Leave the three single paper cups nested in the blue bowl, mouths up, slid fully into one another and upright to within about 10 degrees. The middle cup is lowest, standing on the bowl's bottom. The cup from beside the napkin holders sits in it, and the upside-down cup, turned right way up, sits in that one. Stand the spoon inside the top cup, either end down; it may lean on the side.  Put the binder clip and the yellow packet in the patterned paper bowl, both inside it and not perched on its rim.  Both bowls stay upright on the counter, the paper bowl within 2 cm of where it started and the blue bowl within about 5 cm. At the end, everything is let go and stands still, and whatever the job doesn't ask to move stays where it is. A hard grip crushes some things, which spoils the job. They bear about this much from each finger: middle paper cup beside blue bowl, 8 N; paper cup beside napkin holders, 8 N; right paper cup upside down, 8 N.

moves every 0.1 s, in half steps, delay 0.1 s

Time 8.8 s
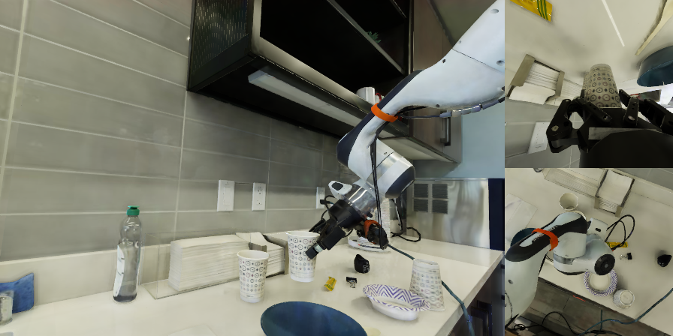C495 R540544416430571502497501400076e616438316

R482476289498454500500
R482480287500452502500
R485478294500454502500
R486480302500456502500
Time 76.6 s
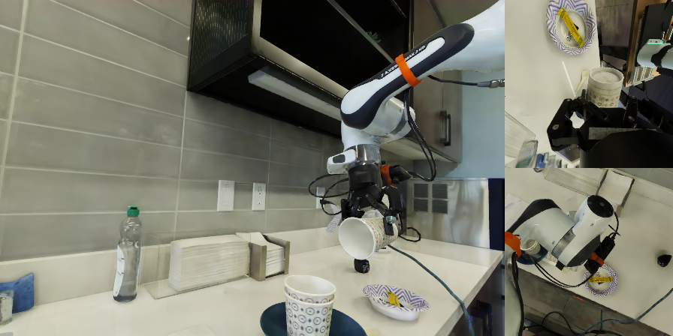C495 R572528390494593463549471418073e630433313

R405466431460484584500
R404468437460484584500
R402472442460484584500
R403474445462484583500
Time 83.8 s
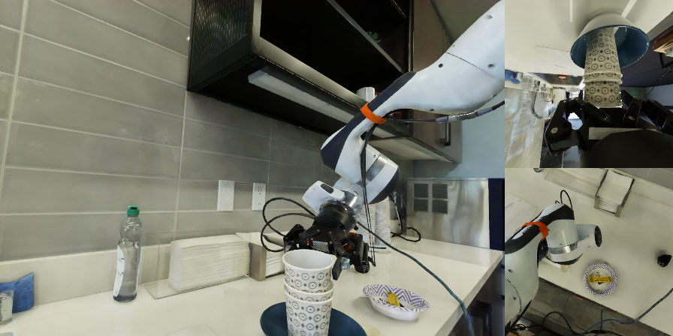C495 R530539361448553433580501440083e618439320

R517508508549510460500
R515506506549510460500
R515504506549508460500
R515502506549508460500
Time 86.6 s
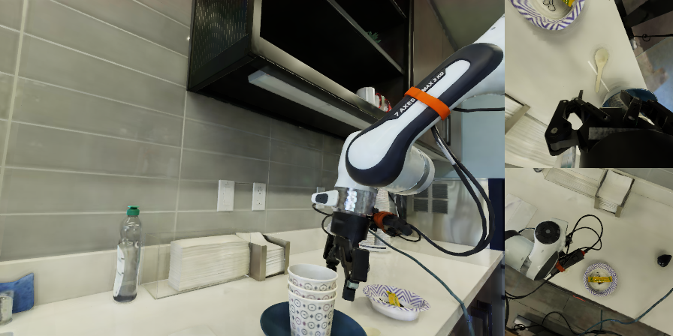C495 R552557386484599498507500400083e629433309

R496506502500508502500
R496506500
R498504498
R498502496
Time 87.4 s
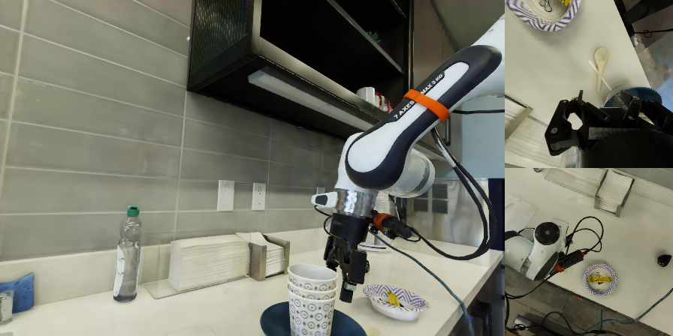C495 R552558386483599499503500400083e628433309

hold
hold
hold
R500518500500500500460
R500538500500500500460
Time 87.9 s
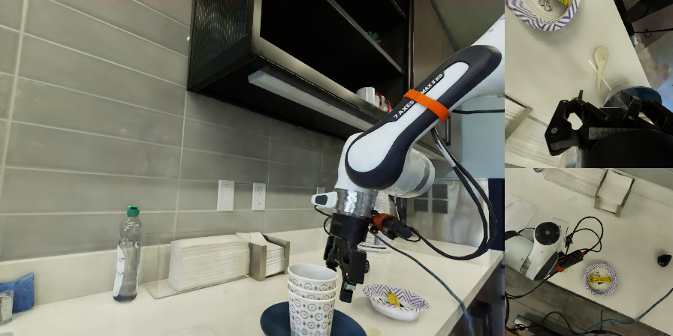C495 R552558386483599499502500400081e628433309

R500562498500500500460
R500580500500500500460
R500578500500498500462
R500570502502496500472
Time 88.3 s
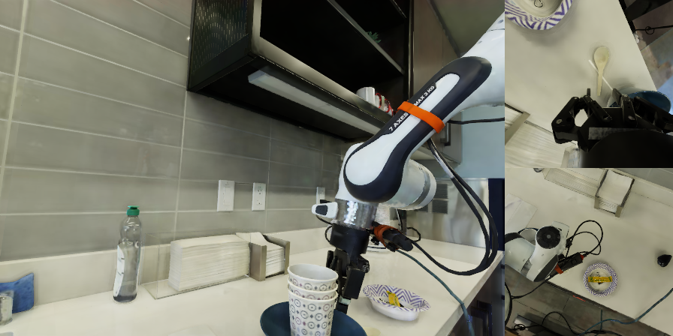C495 R552563385482598500500500400051e625434311

R498556502502496500481
R498544500500494500490
R496528499
R496516499
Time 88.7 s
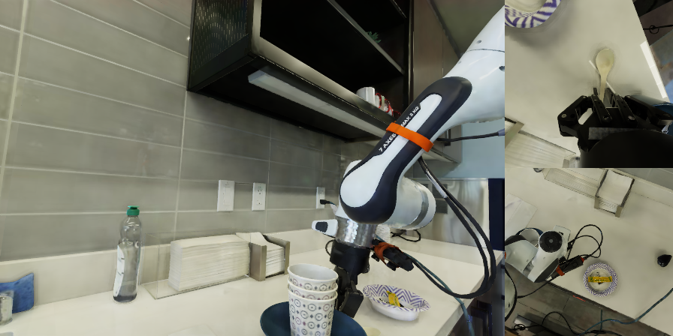C495 R552573386483599500499500400023e620436314

R494506501
R494502501
R494502501500496500476
R494502501500496500476
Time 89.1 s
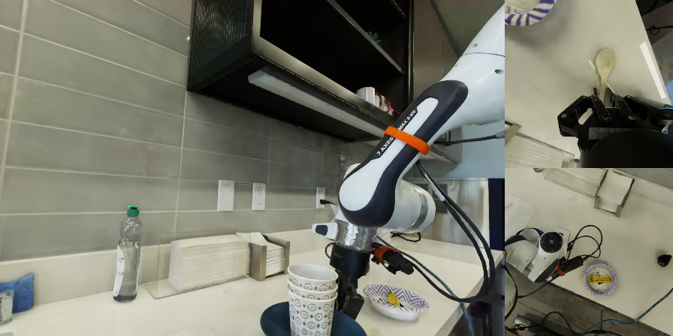C495 R552575385483599500501500400022e619436315

R496502502500498500479
R499502504500498500488
R501502506500500500490
R500502504500500500490
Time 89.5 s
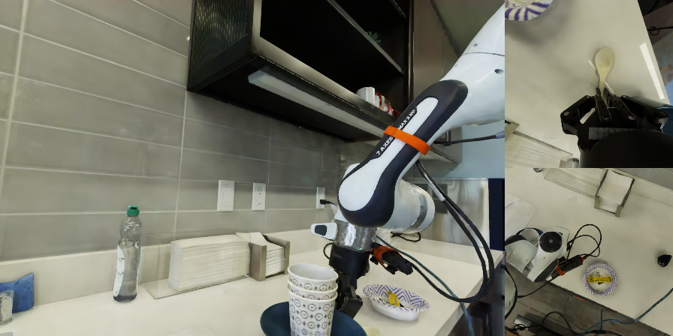C495 R551575385483598499502500400010e618436315

R500502502500500500490
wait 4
R500486500
R500472500
R500456500
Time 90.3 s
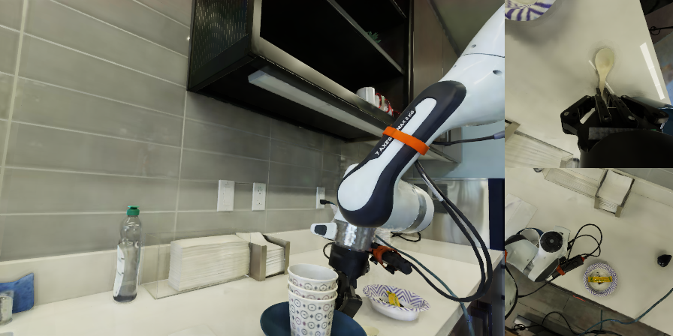C495 R551574386482598500502500400010e618437315

R502444498
R507428493
R513418490
R517378490
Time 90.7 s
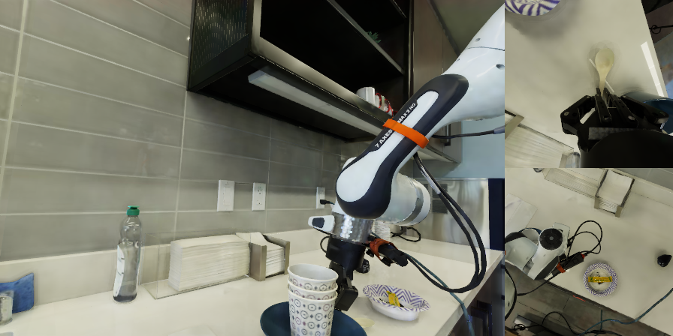C495 R549570387481598500503501400010e621436313

R519344490
R512310484499504506490
R507290479498504514490
R489304461497504543490
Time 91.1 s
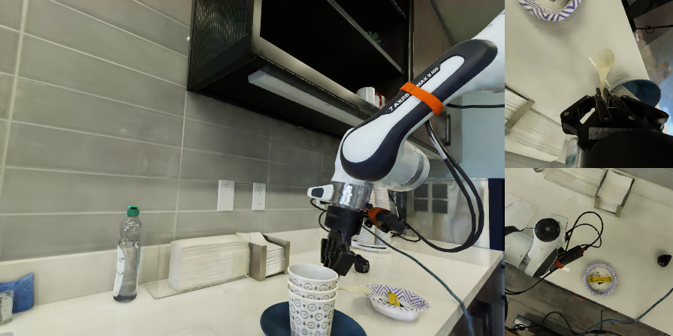C495 R547550387479598499504500400010e630432307

R475324445494502567490
R459366428492498586490
R454400419494496595490
R451428415494496599490
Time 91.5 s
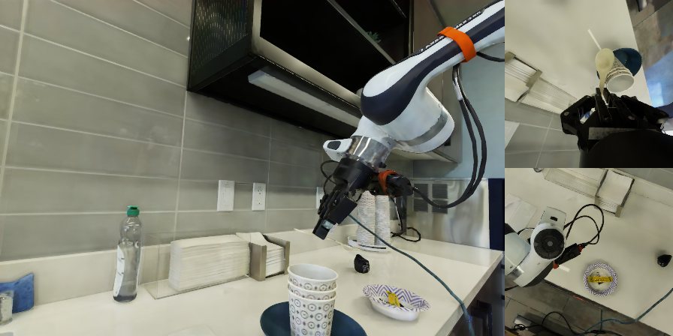C495 R539524383447585498503499400010e645430299

R455446415496494595490
R471462431497496571490
R468460433497496573490
R459450432496494579490
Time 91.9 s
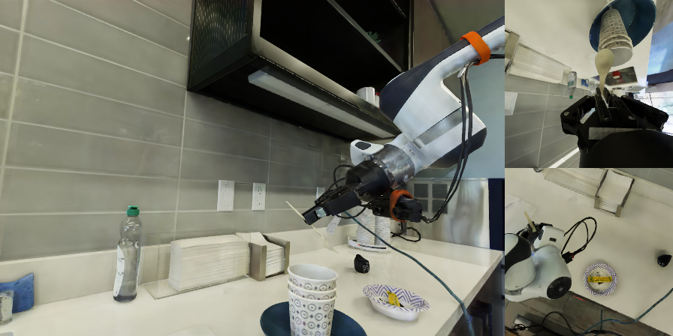C495 R531516375416553496505500400010e656432300

R460452436497494573490
R471460445495492561490
R487470461497494539490e531512526
R496478470497494523490e528510519
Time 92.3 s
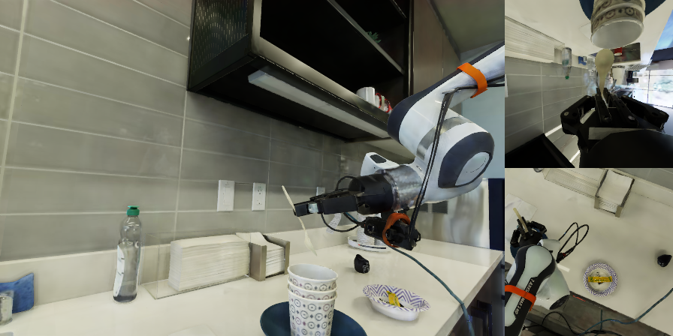C495 R525512369403524495505501400010e659433304

R499484476497494512490
R501484476497494510490
R503484477497494508490
R503484477497496508490
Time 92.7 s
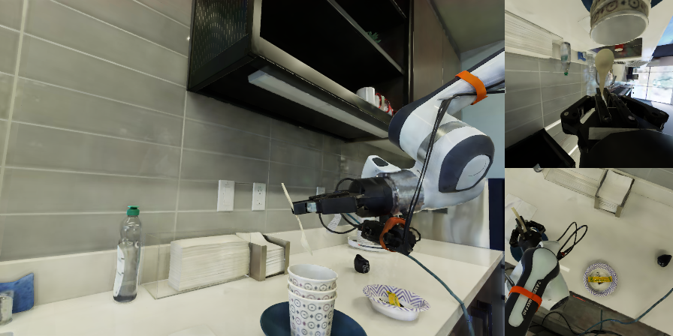C495 R524511368402520494506501400010e659433306

R506488481497496506490
R506492483497496504490
R505496489
R503500494
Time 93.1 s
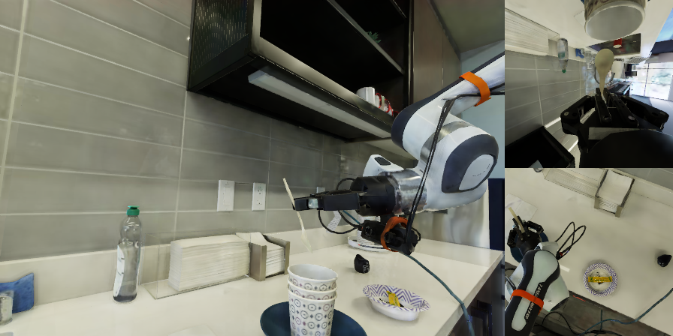C495 R524509366402516493507500400010e662434306

R502502498
R500504500
R500504500
R498504502
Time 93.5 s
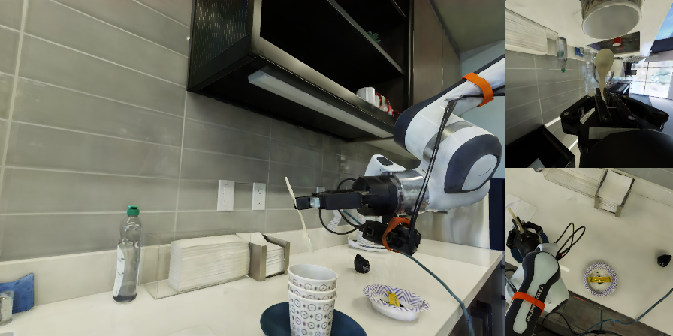C495 R525509365401515492508500400010e663434306

R498504502
R498504502
R499504504
R499502504
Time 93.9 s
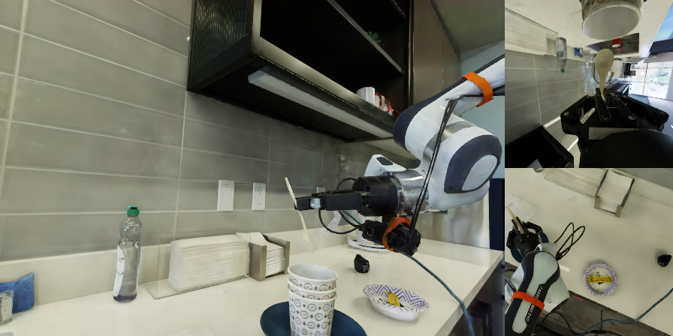C495 R525509365402516492508500400010e662434307

R499502504
R498510502
R496518502
R498544500
R500566500
R504590500
R508604503
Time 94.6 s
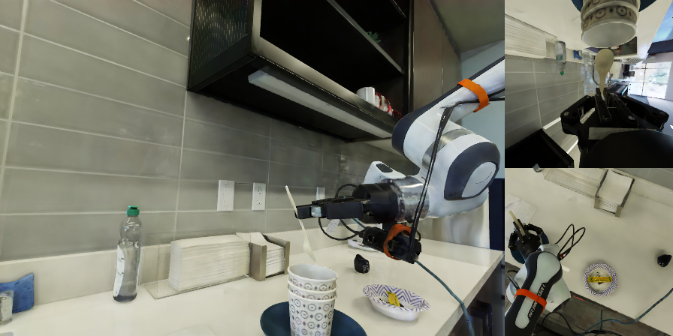C495 R525514365402517490510499400010e659433307

R509604505
R507598507
R501580508504506501490
R497566508504506501490
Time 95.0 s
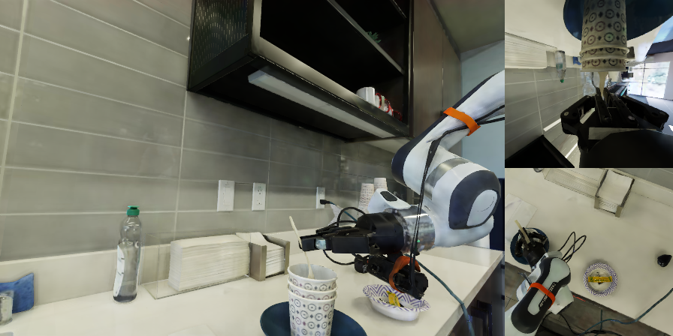C495 R528526364402516490510498401010e650432309

R493548509504506501490
R493534509
R493520509
R493510509
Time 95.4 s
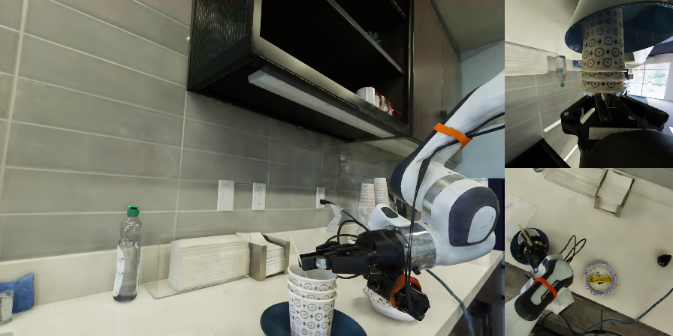C495 R528535364402517490510499400010e639432310

R493502511
R493500511
R493498511
R493498511
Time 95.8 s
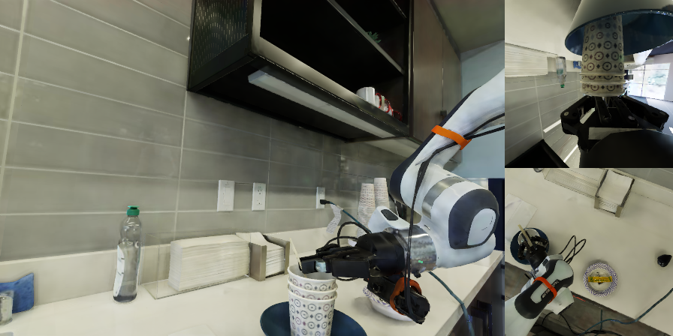C495 R528536364402517490510499400010e638432310

R495500509
R497502504
R498502502
hold
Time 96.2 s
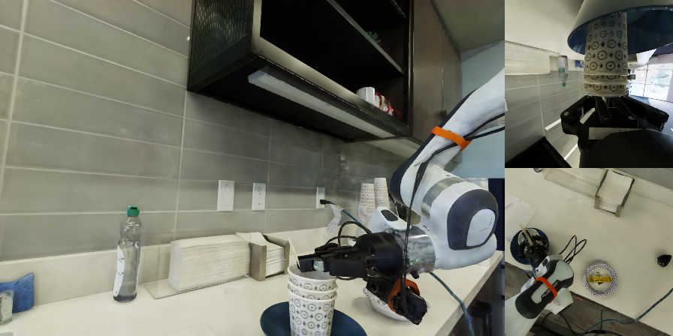C495 R527536365402516492508500400010e637432310

hold
hold
R500498502500498500524
R500498500500498500524
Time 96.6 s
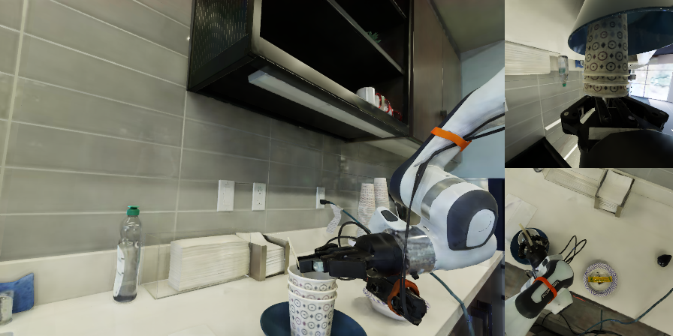C495 R527536365402516493507500400010e637432310

R500500500500498498523
R500502498500498498515
R502502498500498498506
hold
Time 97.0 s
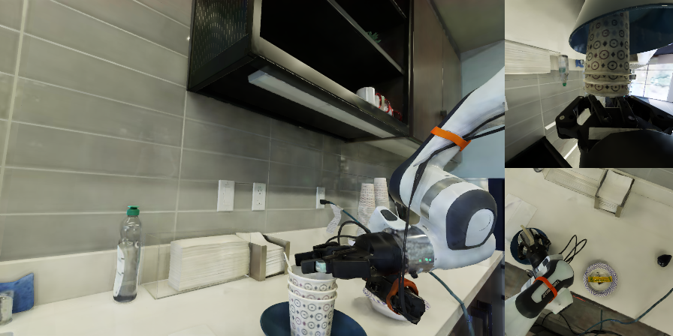C495 R527535365401516493507501400034e636432310

hold
hold
hold
hold
hold
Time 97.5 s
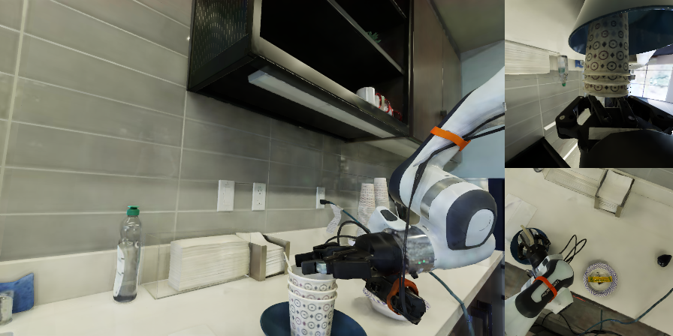C495 R527536365402516492508501400033e636432310

hold
R512496503
R527492505
R547484506
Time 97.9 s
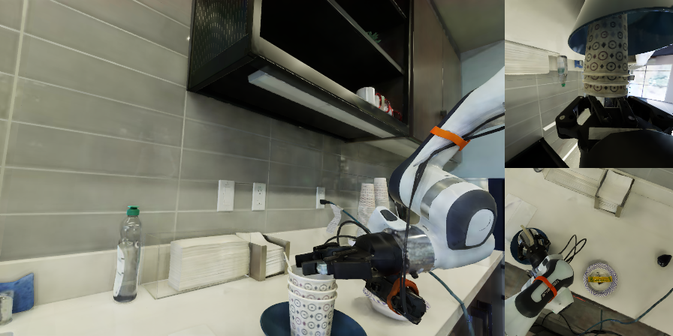C495 R528536365402517491509501400033e637432310

R565474508
R587456505497504504500
R605442499497504506500
R602436493497504508500
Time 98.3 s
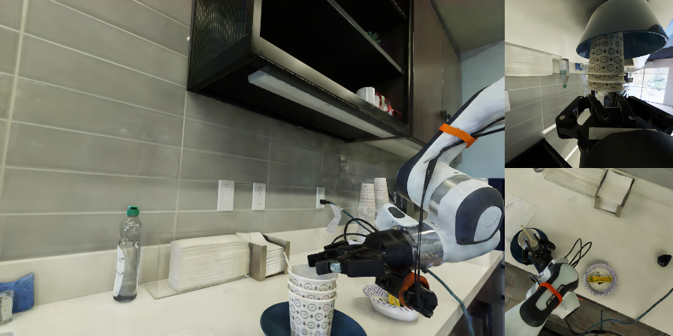C495 R536536368403521491510501400033e644432310

R593434489497504510500
R562446482497504510500
R536462477497502508500
R513478476499502506500
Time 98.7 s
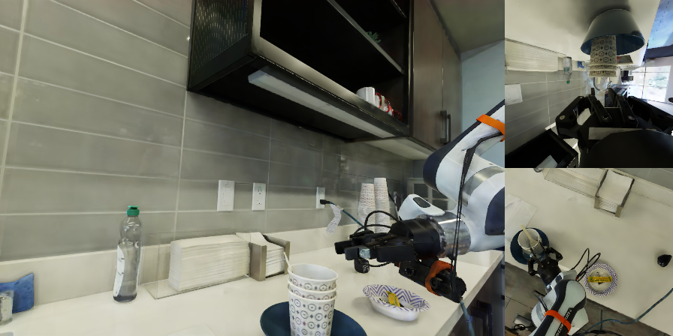C495 R548529370402519492508501400033e662434306

R503488477
R502494480
R500496484e509502489
R503494488e507500489
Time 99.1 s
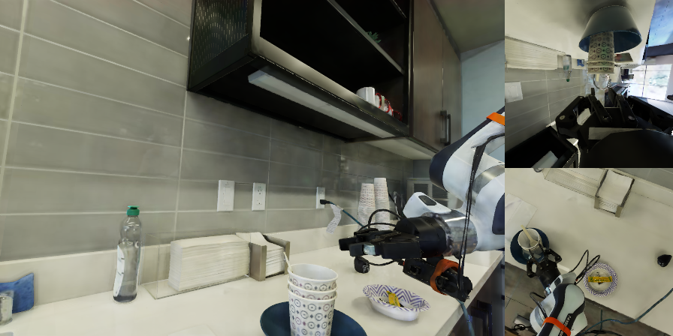C495 R549528369402517492508500400033e666435305

R503494494
R504494500
R500496502
hold
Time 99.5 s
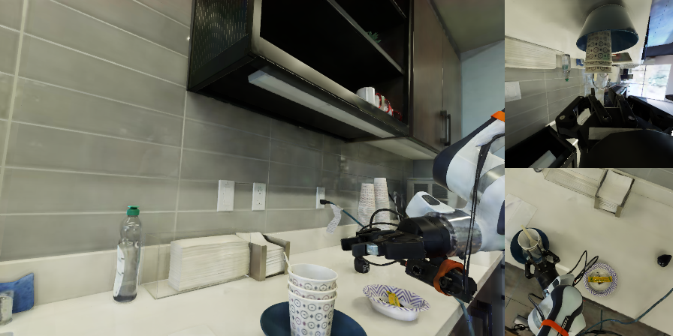C495 R549527367402517492508501400033e667435304

hold
hold
hold
hold
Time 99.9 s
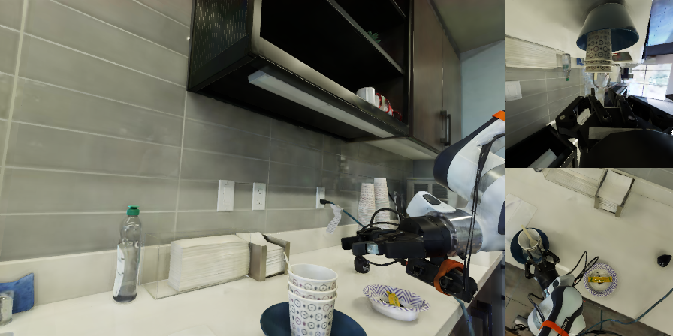C495 R550527367402516493508500400033e668435303

hold
hold
hold
hold
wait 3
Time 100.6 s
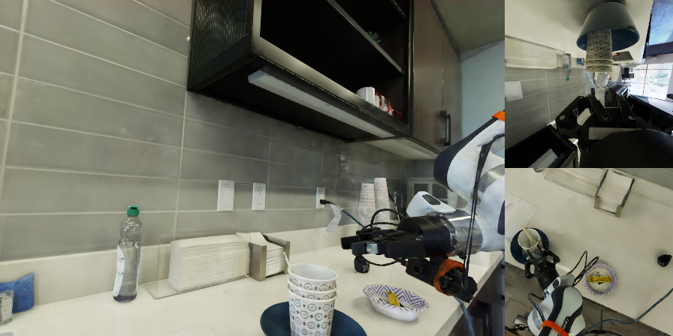C495 R549527367402516493507500400033e668435303

hold
hold
hold
hold
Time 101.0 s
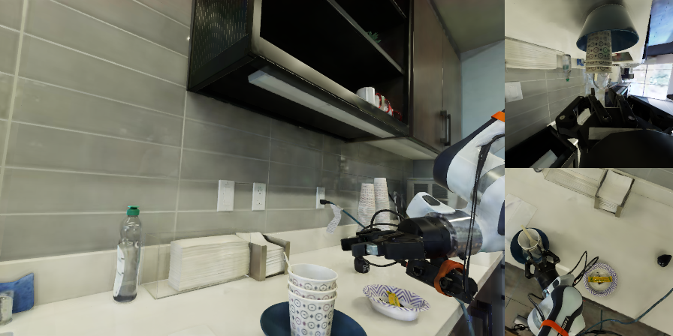C495 R549527367402517493507500400033e667435303

hold
hold
hold
hold
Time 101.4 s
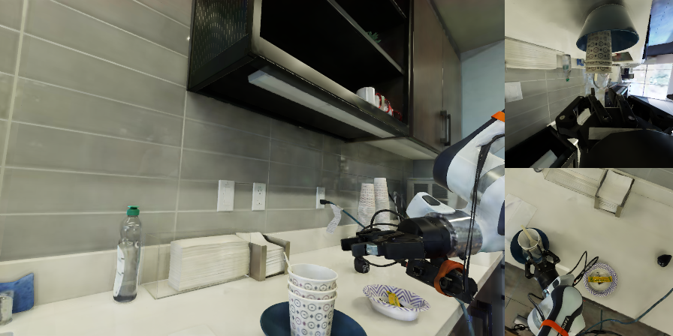C495 R549527367402517493507500400033e667435303

done
